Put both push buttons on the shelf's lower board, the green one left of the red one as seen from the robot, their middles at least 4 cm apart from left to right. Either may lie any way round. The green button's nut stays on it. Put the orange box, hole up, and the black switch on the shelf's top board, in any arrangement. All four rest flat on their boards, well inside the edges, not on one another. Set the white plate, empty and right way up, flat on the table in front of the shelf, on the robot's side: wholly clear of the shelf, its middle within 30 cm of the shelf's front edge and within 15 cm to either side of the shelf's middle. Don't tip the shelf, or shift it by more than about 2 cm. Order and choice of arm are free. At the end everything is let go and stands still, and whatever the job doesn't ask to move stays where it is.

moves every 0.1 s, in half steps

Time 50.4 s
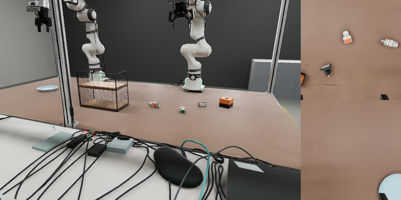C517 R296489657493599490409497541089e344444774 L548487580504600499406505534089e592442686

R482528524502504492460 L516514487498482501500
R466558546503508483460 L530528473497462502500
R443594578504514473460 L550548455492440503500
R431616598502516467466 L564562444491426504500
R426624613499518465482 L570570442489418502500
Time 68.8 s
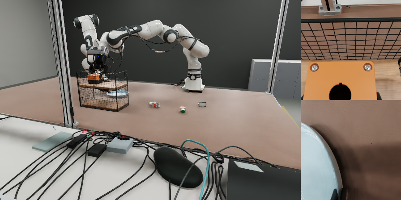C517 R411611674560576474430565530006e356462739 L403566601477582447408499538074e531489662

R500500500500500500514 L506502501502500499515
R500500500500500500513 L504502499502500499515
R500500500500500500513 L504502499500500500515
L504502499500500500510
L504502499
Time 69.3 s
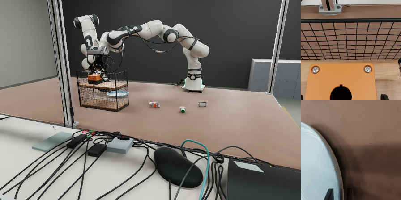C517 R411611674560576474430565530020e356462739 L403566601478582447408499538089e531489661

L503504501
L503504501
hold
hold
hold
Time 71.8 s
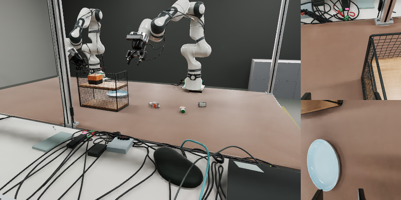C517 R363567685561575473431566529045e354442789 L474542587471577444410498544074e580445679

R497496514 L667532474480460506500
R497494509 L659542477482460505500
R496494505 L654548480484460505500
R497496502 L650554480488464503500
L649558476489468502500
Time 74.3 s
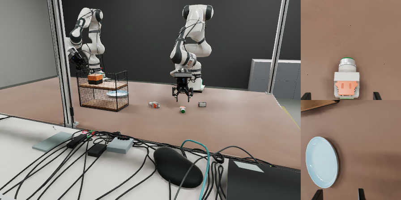C517 R363566687560576474431565530045e355442791 L553602573495577436400499506074e587453655

L494506502
L495500503
L497496502
L499494503
L503494501
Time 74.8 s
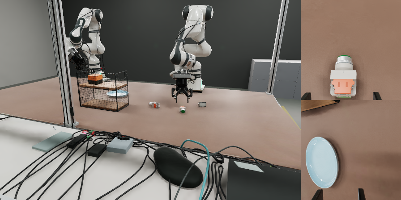C517 R363566686560576474431566530045e355442790 L552603573495577436400499507074e587454654

L503494501
L503494501
L503494501
L503494501
L503494501
L503494501
L503494501
L504494502
L504494502
L504496502
L503500505
L504502507
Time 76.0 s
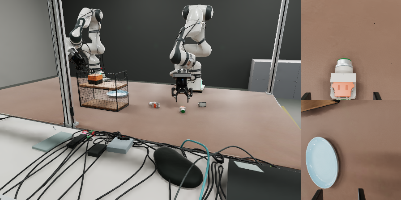C517 R363566686560576474431566530045e355442790 L552602572495576435400499507074e587453655

L504502507
L503502505
L504500502
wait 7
L499514484
L499528465502502499500
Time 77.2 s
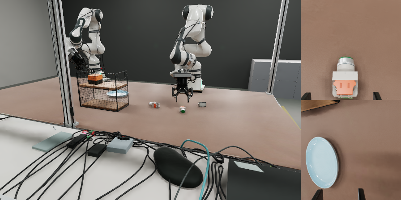C517 R363566686560576474431566530045e355442790 L553602573495576436400499506074e587454655

L495542453
L492556443
L489570443
L489578443e516564411
L490568456e517556424
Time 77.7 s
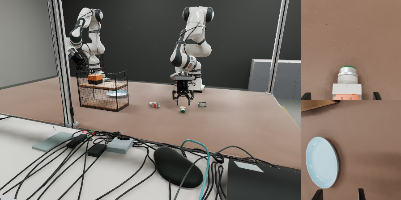C517 R363566686560576474431566530045e355442790 L553607567496576435400499505074e587457649

L490552466
L489536476
L487524480
L482518483501506497460
L483518485501506497460
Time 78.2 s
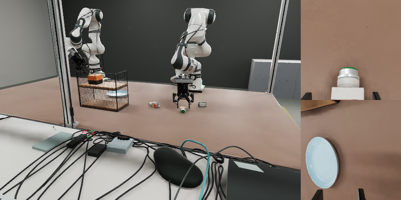C517 R363566686560576474431566530045e355442790 L553610564496577436400499506064e589460645

L487520487502504499460
L495520492502502499460
L501516494502500499460
L502514499502500499462
L502514499502500499462
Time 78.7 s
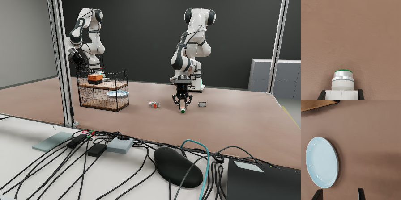C517 R363566686560576474431566530045e355442790 L552611563495576436400500507039e589461644

L502514499502500499462
L502514499
L502514499
L502514499
L503514501
L503486501
L503456501
L503426501
L504398502
L506406506
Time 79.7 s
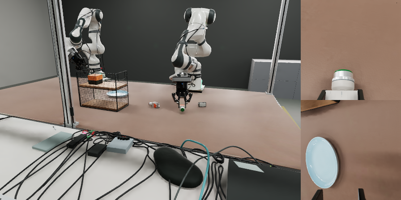C517 R363566686560576474431566530045e355442790 L551605561494577436400500509039e589459646

L510424508
L511452517
L513474523503494501490
L513484527503494501490
L512484526503494501490
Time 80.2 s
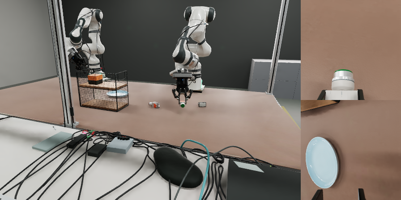C517 R363566686560576474431566530045e355442790 L551600561494577436400500509039e590456650

L510482519
L506480513
L500482507
L497490502
L496498501
